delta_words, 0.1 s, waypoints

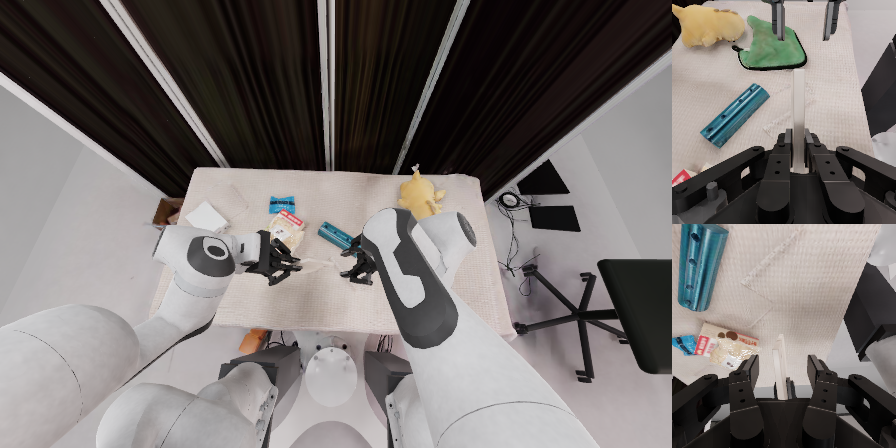R 29 664 161, -62 78 0, -5 -4 -100, 47. L -113 692 164, 71 71 3, 5 -1 -100, 9. Camera 873, 0 92 39, 100 0 0

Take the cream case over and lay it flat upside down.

R left 34 up 14 away 6 tipaway 2 ccw 5 tipleft 6 close 7 L left 2 down 1 near 2 tipaway 0 close 9
